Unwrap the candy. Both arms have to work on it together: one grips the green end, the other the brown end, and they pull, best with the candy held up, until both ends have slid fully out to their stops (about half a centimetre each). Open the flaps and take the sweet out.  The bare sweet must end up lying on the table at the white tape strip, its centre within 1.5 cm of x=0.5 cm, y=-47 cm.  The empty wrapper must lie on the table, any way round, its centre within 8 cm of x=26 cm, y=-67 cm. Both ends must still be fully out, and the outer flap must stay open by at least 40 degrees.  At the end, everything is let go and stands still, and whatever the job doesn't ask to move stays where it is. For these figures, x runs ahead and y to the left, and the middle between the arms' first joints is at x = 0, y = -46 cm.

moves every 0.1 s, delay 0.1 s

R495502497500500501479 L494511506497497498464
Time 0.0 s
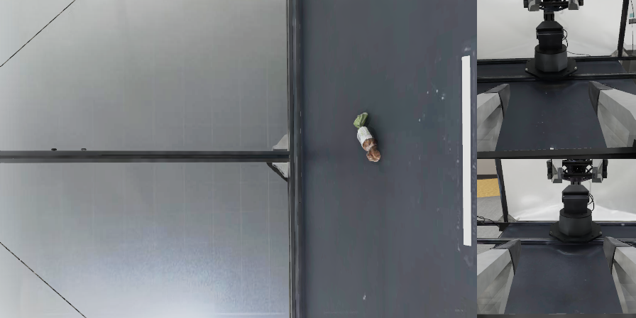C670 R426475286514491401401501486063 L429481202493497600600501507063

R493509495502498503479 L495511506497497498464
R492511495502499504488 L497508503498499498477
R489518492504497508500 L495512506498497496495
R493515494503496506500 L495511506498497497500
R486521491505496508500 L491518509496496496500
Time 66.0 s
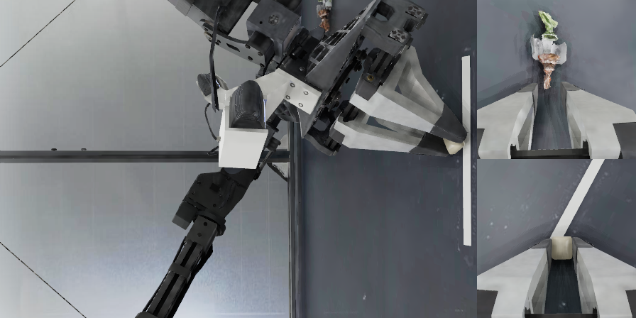C670 R424559246536578448417501445015 L353556279505551586586454523018

R508495496 L488471487
R508495496 L491472488
R508495496 L492471489
R508495496 L491472490502499502500
R506495496 L491475490
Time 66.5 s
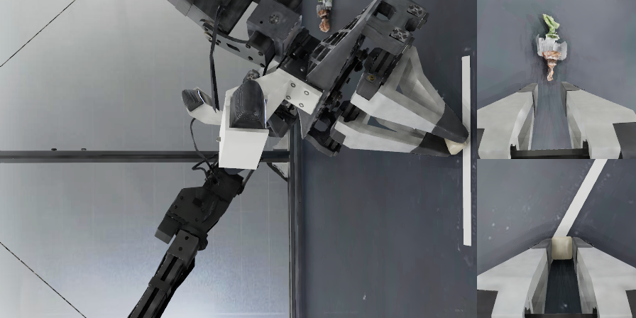C670 R425559246536578448417501444015 L351551274504551586586454523018

R503496496 L490475491502499502500
R502495496 L491476491
R502496497 L492476492
R502495496 L492477492
R502495496 L492479494
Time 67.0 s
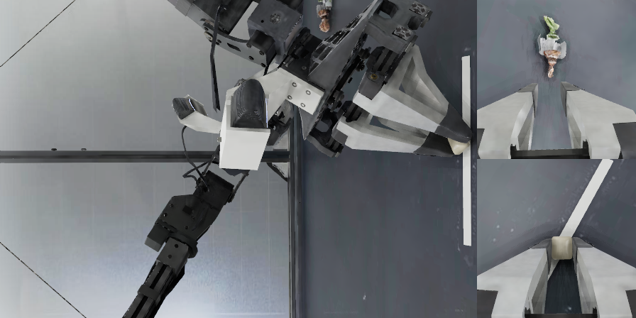C670 R425559246536578449417501444015 L350548271504551586586454523018

R502495496 L493482496
R502495496 L493484496
R502496497 L494484497
R501495496 L494483497
R502496497 L494483497
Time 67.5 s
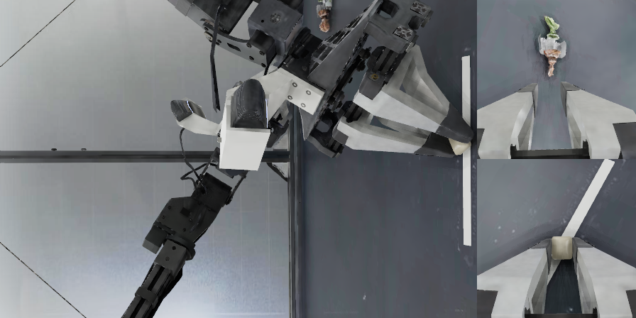C670 R426559246536578449418501443015 L350548271504551586585454523018

R501496497 L493482498
R501496496 L493482497502500502500
R501497497 L493482498502499502500
R501496497 L493482498503499502500
R500497498 L493483498503499502500
R500496497 L493482498503499502500
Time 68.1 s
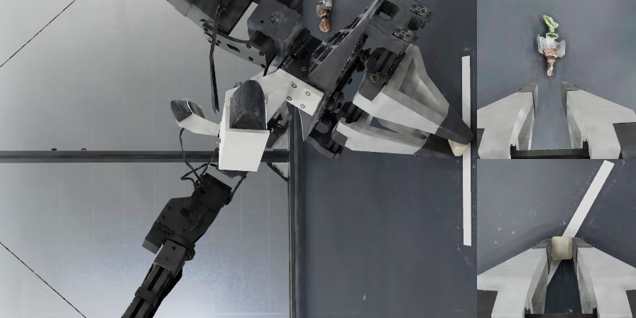C670 R426559245536578448418501443015 L350547271505551586586454523018

R500497498 L493483497
R501497497 L493484497
R500497497 L492483497
R500497498 L492482497
R500497497 L493486498
